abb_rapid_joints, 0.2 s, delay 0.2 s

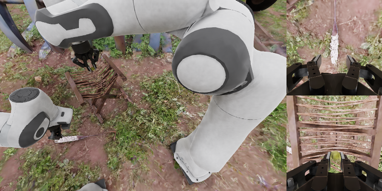R joints 25 13 10 -95 -2 108 -25, 528 64 376, 0 0 -100, 25 -97 0, 18. L joints -17 -23 21 -166 35 144 35, 342 317 187, 5 21 -98, -96 28 1, 54. Camera -1 -1 802, 51 -22 -83, -40 -92 0
T_ROB_R: MoveAbsJ [24.5,13.4,9.7,-94.5,-2.3,107.8,-24.8], vmax, fine, tool0;
T_ROB_R: g_MoveTo 17.9;
T_ROB_L: MoveAbsJ [-17.3,-22.8,21.4,-166.2,34.8,143.6,35.3], vmax, fine, tool0;
T_ROB_L: g_MoveTo 53.6;

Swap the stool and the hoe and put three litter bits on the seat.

T_ROB_R: MoveAbsJ [24.6,15.1,9.5,-100.3,-2.7,115.2,-24.0], vmax, fine, tool0;
T_ROB_R: g_MoveTo 0.2;
T_ROB_L: MoveAbsJ [-23.9,-13.4,25.6,-168.7,27.1,155.7,36.9], vmax, fine, tool0;
T_ROB_L: g_MoveTo 53.7;
